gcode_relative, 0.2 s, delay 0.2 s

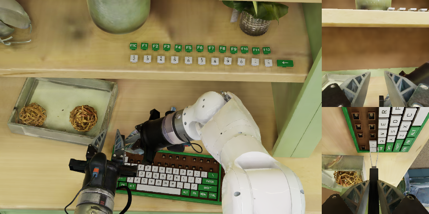R 570 58 117, 10 72 -68, -99 13 0, 15. L 526 80 242, 99 -11 -11, -11 -99 0, 22. Camera 9 -17 1196, 53 -1 -85, 0 -100 2

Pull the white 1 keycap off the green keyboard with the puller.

T1 G91 G1 X0.0 Y0.0 Z0.0 A0.0 B0.0 C0.0 S0.0
T2 G91 G1 X-1.6 Y-0.8 Z-28.8 A0.1 B2.8 C-0.4 S22.3
